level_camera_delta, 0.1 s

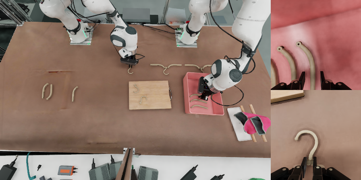R -37 911 529, -3 99 -14, -98 0 20, 17. L 528 903 263, -1 100 0, 29 0 96, 35. Camera 932, 0 95 32, 100 0 0

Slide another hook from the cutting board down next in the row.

R500500500500500500483 L499506501500499499501
